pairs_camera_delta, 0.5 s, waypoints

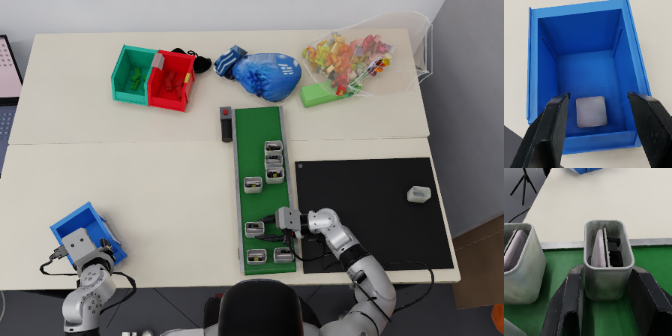R 18 151 972, -95 16 28, -4 -92 39, 29. L -365 181 915, -41 -29 86, 84 -48 24, 46. Camera 1008, -1 -39 -92

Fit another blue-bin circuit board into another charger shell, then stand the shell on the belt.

R: position x=+0 y=+2 z=+0 rotation rx=-0.6 ry=-0.4 rz=-0.1 grip=-14 | L: position x=-7 y=+12 z=+13 rotation rx=-2.2 ry=+2.5 rz=-6.2 grip=-1
